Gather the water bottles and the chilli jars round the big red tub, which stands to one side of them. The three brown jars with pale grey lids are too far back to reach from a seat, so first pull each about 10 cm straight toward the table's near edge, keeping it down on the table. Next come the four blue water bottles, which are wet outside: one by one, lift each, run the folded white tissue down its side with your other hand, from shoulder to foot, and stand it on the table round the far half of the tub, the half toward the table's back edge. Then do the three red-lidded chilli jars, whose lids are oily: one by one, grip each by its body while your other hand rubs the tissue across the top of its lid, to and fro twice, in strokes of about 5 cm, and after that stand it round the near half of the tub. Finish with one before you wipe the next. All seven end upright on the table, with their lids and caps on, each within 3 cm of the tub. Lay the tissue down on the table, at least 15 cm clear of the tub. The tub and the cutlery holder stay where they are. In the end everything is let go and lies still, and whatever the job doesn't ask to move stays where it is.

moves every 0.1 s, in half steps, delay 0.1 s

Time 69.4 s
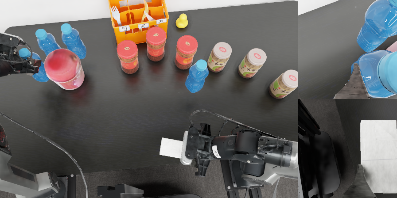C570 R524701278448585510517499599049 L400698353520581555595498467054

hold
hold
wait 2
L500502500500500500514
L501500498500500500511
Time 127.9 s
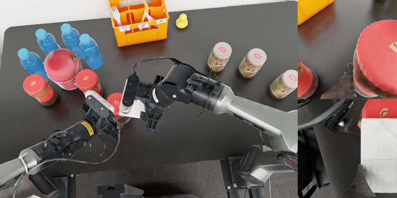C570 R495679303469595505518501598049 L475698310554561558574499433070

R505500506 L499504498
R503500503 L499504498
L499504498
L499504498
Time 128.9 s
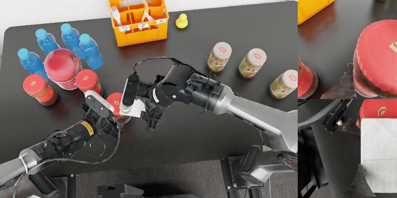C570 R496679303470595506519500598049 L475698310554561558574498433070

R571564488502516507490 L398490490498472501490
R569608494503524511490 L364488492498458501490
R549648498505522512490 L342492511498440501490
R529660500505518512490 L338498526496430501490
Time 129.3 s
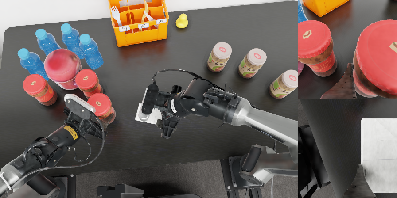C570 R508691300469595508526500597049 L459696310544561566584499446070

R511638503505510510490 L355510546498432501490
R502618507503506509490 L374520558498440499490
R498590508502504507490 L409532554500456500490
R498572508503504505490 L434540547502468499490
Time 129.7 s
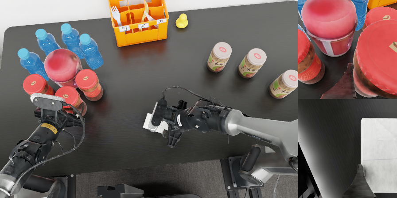C570 R512712299468594511531500595049 L437696315519562576597498477070

R498552506503504503490 L460540534502480499490
R500542506 L475538526504488499490
R501526504 L486530519502492501490
R499514502 L490526512
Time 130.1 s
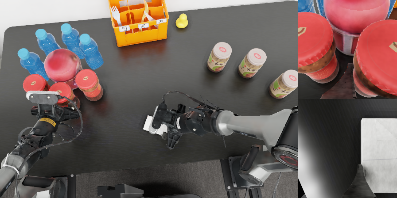C570 R511723299466593512532499595049 L429704322508563578600498491070

R501508502 L494516507
R501506502 L495510503
R502506501 L498506501
R502506501 L498504501
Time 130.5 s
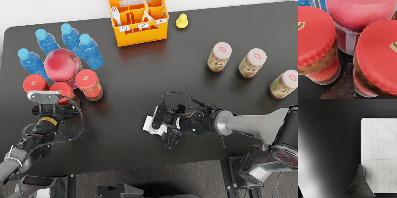C570 R511723299466593512532499595049 L429706323507562578600498492070

R502504501 L498504499
L496504499
L498504499
hold
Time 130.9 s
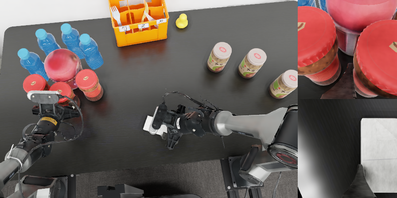C570 R511724299466593513532499595049 L429706323507562578600498492070

hold
L499502498
L499502498
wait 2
R502500501500502500514 L499502498500500500514
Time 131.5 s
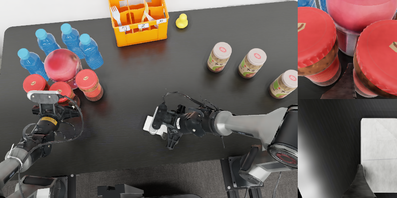C570 R511724299466593513532499595049 L429706324507562578600498492070

R502498501500502500511 L499502496500500500511
R504470499500502500507 L498482485500502500508
R507440498 L499466470
R512394495 L498432460492502500500
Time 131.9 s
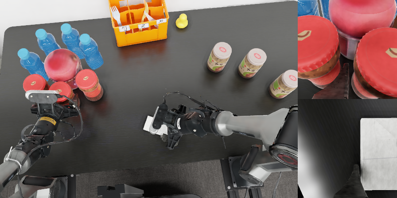C570 R512723299466593513533499594060 L428704324507559581600498493080

R514362496 L499404456489500501500
R516376496 L497408461489500501500
R516402496 L496426465489498501500
R513444498 L497466474489498501500
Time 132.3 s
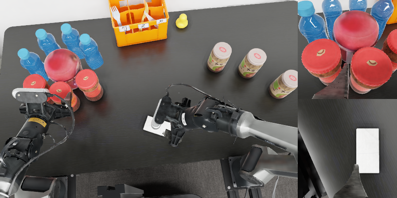C570 R512705299465593513533499594060 L428688319508558581600498492080

R509470498 L499492483489500501500
R506486502 L499506489491500502500
R503490503 L502508492493502502500
R501488504 L502508492
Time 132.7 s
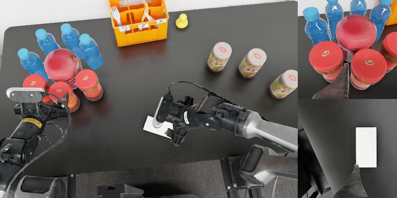C570 R514700298466593512533500594060 L427682317507559580600498493080

R501488504 L502508494
R501490502 L502506494
R501494502 L503504497
L502502499
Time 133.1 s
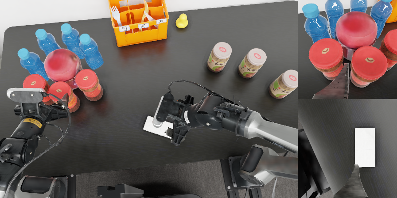C570 R514699298466593513533499594060 L427683316506561579600498493080

hold
hold
hold
hold
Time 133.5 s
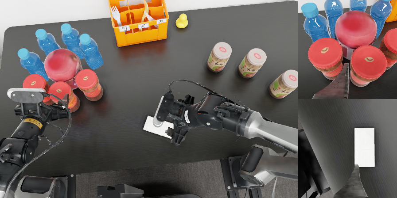C570 R514698298466593513533499594060 L428684316507561579600498493080

hold
hold
hold
hold
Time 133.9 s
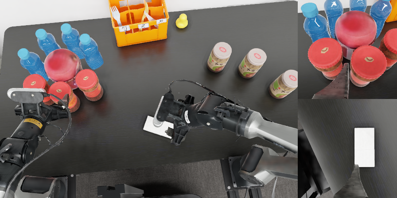C570 R514698298466593513533499594060 L428684316507561579600498493080

hold
hold
hold
hold
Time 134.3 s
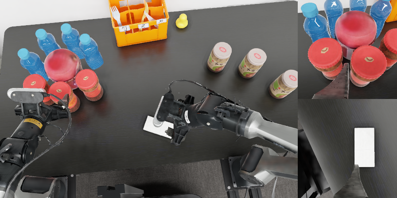C570 R514698298466593513533499594060 L428684316507561579600498493080

hold
hold
hold
hold
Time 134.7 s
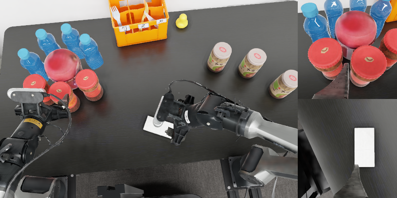C570 R514698298466593513533499594060 L428684316507561579600498493080

done
